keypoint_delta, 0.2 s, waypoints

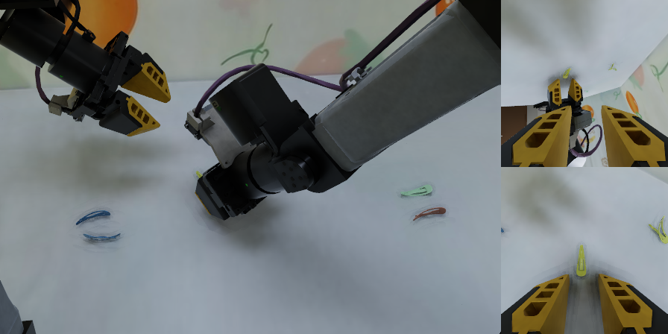R -35 511 410, -44 78 44, 71 0 70, 35. L -121 427 467, 73 68 0, 23 -24 94, 35. Camera 530, 0 76 65, 100 0 0

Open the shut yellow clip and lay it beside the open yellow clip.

R494487500491494501497495507 L500500500500501505498503496
